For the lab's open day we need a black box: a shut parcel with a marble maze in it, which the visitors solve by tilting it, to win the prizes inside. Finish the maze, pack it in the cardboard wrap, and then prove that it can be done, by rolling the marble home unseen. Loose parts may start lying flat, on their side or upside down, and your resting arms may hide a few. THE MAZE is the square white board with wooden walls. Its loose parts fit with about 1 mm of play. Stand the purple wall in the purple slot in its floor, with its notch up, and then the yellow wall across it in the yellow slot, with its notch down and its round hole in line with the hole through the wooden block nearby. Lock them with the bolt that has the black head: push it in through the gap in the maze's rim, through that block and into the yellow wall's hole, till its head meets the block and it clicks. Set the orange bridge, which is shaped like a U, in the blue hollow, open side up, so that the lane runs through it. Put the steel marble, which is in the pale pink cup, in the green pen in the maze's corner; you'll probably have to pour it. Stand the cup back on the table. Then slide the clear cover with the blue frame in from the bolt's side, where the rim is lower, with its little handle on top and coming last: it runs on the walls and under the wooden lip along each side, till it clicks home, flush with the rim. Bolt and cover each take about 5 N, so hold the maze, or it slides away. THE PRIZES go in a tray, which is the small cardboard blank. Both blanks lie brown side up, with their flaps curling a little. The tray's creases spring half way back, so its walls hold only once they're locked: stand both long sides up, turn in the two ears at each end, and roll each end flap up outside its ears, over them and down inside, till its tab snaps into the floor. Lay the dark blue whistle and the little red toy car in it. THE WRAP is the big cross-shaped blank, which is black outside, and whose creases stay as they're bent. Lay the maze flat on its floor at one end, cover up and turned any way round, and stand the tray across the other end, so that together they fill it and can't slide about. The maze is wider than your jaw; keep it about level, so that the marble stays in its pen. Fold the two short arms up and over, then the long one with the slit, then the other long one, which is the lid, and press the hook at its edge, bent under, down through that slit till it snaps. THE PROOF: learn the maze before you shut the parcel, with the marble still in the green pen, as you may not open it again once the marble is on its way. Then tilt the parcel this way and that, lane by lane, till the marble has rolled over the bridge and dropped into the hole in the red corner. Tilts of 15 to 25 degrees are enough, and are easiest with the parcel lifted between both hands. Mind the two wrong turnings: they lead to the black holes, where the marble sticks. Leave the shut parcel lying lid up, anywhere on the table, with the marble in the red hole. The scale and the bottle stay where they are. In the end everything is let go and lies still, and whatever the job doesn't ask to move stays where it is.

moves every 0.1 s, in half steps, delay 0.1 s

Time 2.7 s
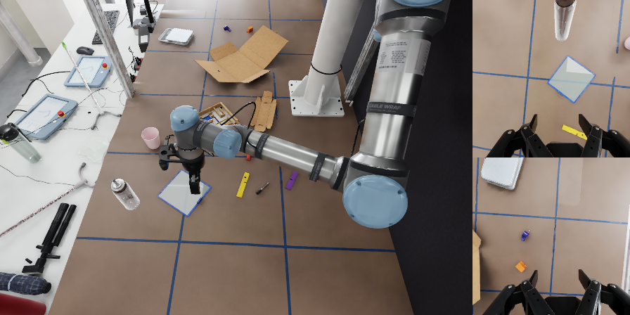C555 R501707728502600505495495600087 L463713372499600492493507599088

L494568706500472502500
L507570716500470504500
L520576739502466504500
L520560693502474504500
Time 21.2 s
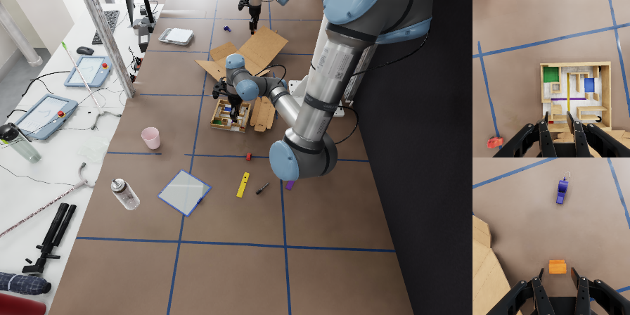C555 R527748673501600500533499595061 L497743476500600500524500597042

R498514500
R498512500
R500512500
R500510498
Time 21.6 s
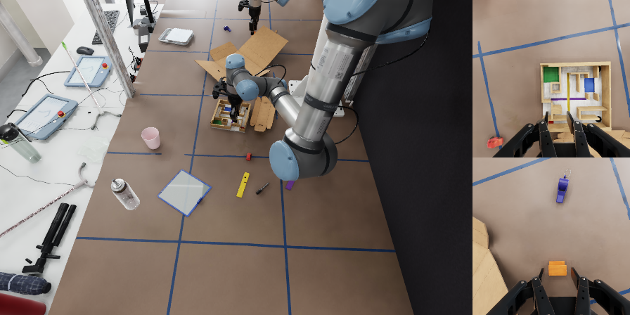C555 R527749673501600500533499595061 L497743476500600500524500597042

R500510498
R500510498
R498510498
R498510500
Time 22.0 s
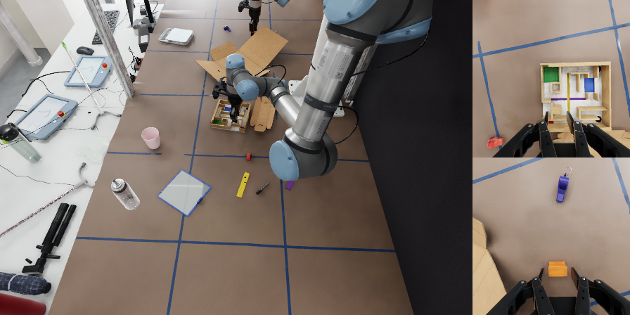C555 R527750673501600500533499595061 L497743476500600500524500597042

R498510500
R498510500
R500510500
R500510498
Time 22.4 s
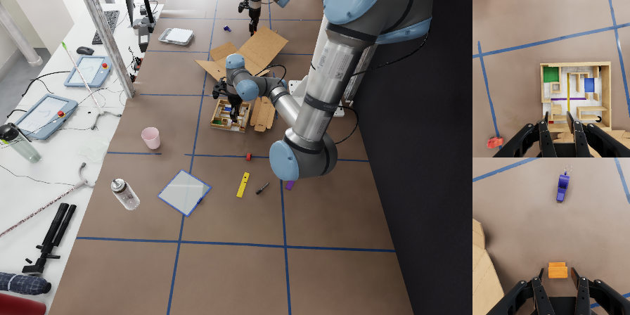C555 R527751673501600500533499595061 L497743476500600500524500597042

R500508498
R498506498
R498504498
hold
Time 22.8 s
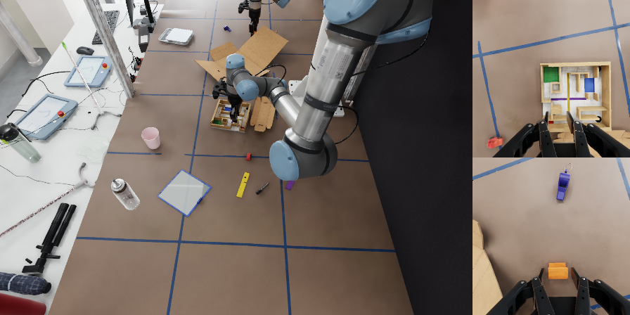C555 R527752673501600500533499595061 L497743476500600500524500597042

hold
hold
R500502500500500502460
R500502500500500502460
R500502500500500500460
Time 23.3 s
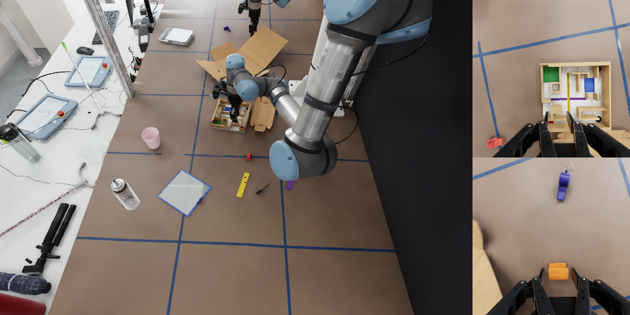C555 R526753673500600500533500594061 L497743476500600500524500597042

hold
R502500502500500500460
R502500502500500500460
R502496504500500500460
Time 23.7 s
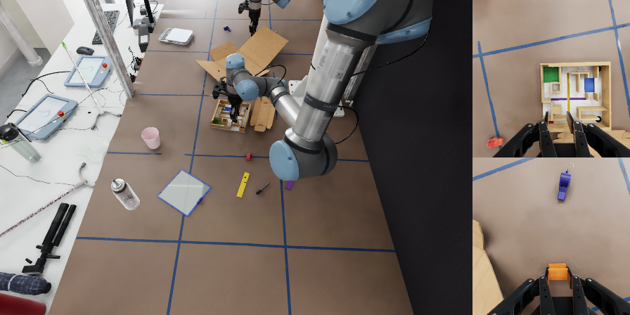C555 R526753672500600500533500595040 L497743476500600500524500597042

R502496504500500500460
R500496504
R500496502
R500496500
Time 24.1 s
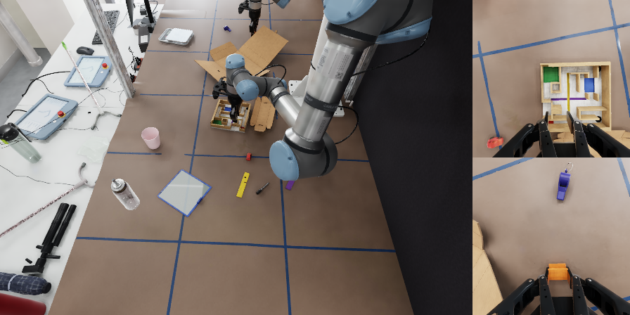C555 R527753673500600500533500595040 L497743476500600500524500597042

hold
R500484500
R500472500
R500462502
R500456502
R500452502
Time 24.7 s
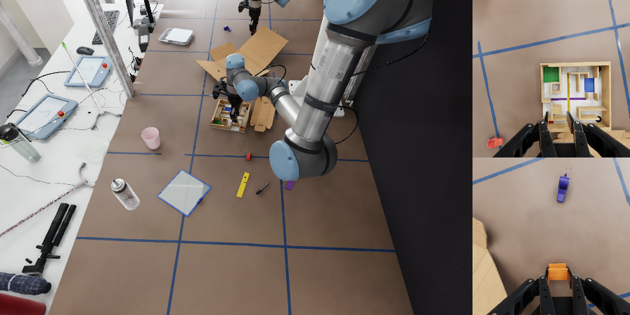C555 R527750673500600500533500595040 L497743476500600500524500597042

R500452502
R500454500
R500454500
R500454500
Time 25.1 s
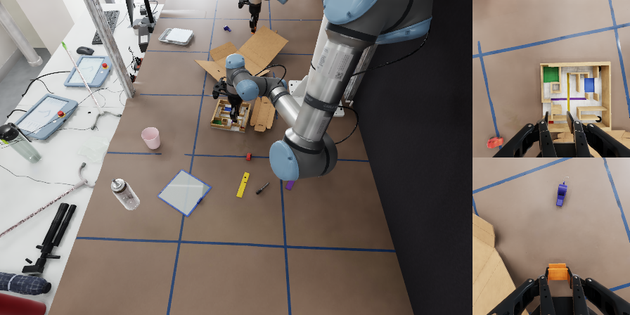C555 R527744673500600500533500595040 L497743476500600500524500597042

R500452500
R500452502
R500450502
R500450502
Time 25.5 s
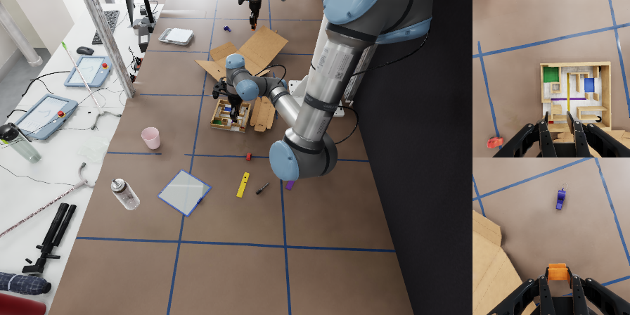C555 R526739673500600500533500595040 L497743476500600500524500597042

R500454500
R500466500
R500478500
R500486500
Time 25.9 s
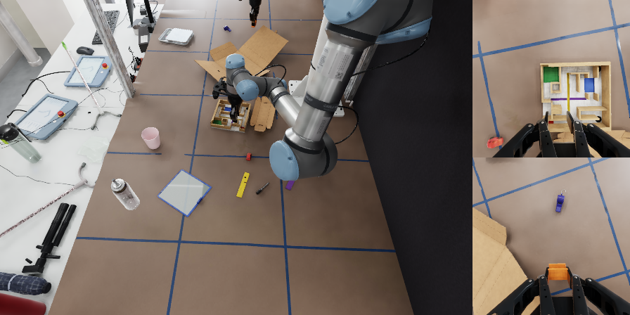C555 R526733673500600500533500595040 L497743476500600500524500597042

R500494500
R500496500
R500500500
hold
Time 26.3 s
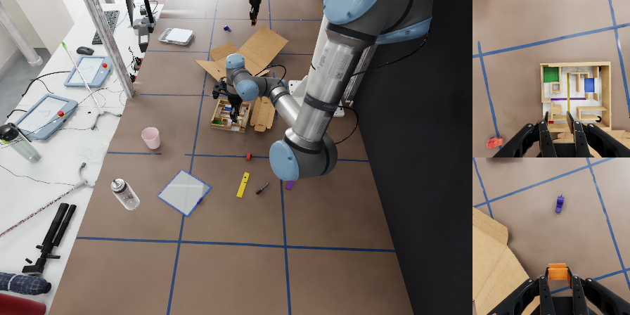C555 R526732673500600500533500595040 L497743476500600500524500597042

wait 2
L498500502502498500500
L494498508508496500500
L489496516514492501500
L479492525522490501500
L471486533532486501500
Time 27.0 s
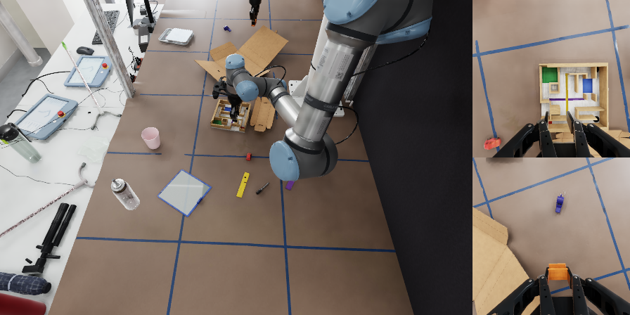C555 R526732673500600500533500594040 L497743478500600503522498597042

L464476540540484500500
L462466542546480500500
L460456542552480500500
L463444538556480498500
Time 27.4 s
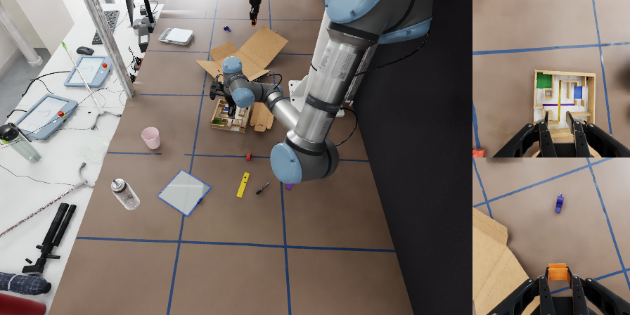C555 R527732673500600500533500595040 L493741482499598518516483597042

L467434529558482496500
L475426521560486494500
L482420509558488492500
L492416498556492492500
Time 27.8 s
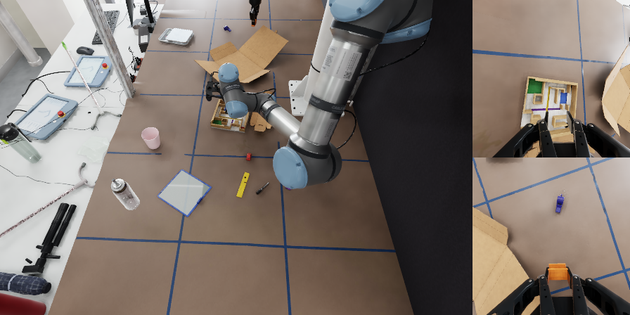C555 R526732673500600500533500595040 L489733487498591541508460591042

L499416486552494490500
L507420478546498490500
L511426472542500490500
L513436469534502493500
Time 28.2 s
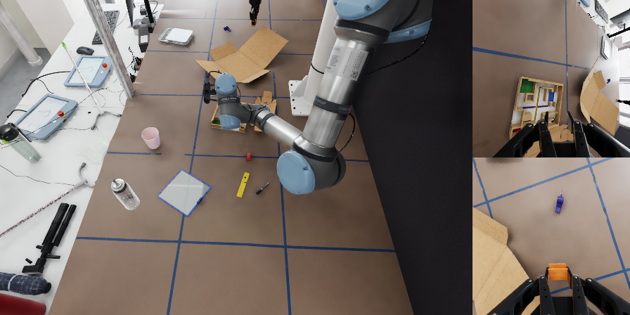C555 R526732673500600500533500595040 L489724486500580560504440580042

L513448471528502493500
L511462476520502495500
L507476484512502498500
L504486488506500498500
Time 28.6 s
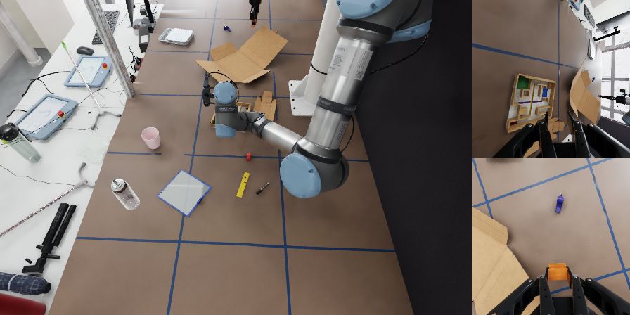C555 R526732673500600500533500595040 L490717483503572569503430572042

L500494492
L500498496
hold
hold
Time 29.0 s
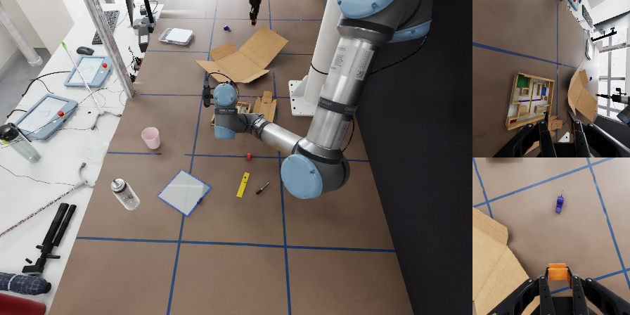C555 R526732673500600500533500595040 L491716483503571571502429570042

R489502480498492502490
R461508422492472508490
R425516331487444519490
R397518228479414531490
R412516259481424527490
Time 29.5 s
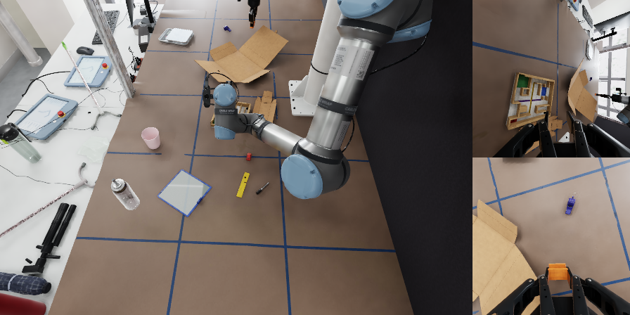C555 R522733664497600497523503597040 L491716482503571571502429571042

R413506189475408535490
R442500262481432527490
R450488204475420533490
R467488273481440525490
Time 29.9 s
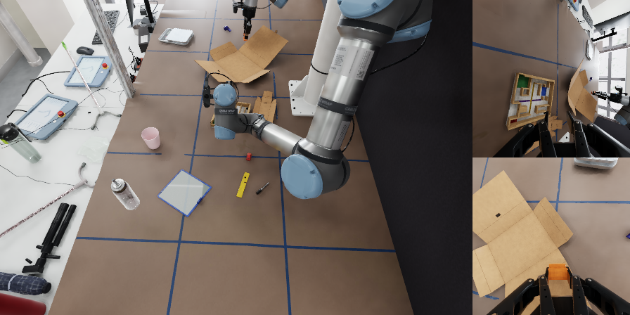C555 R511734631487598486487513598040 L491716482503571571502429571042

R477474227477432531490
R488478294481450523490
R497468278479448527490
R502470312483458523490
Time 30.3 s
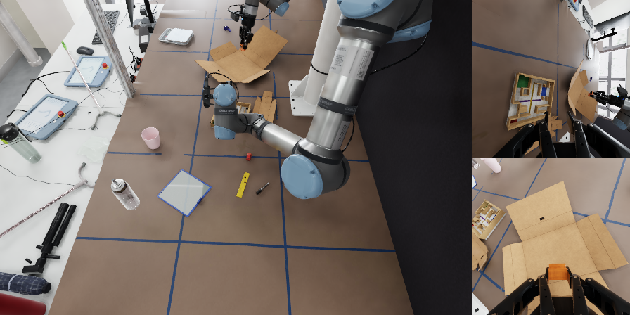C555 R508731602481594473460518590040 L491716482503571571502429571042

R504476360487470517490
R504484408492480510490
R504492450496490506490
R503498474498494502490
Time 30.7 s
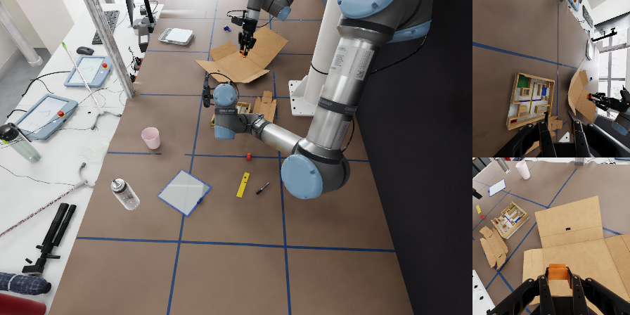C555 R508728584479591464447520582040 L491716482503571571502429571042

R502502488
R502502494
R502504498
hold
